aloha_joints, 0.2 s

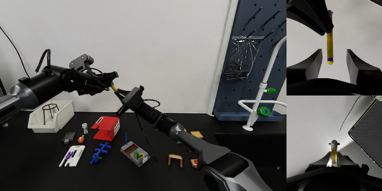R joints 28 141 -124 -45 -41 16, 545 91 312, 52 79 34, -61 62 -50, 11. L joints -18 106 -109 5 32 -37, 526 136 351, 92 -24 -31, 7 88 -47, 43. Camera -1 -16 531, 92 0 -39, 0 -100 0
[-0.321, 1.847, -1.895, 0.090, 0.563, -0.646, 0.50, 0.485, 2.463, -2.167, -0.778, -0.717, 0.283, 0.13]

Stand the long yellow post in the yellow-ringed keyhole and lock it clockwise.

[-0.316, 1.880, -1.948, 0.072, 0.556, -0.626, 0.49, 0.485, 2.463, -2.167, -0.778, -0.717, 0.283, 0.00]
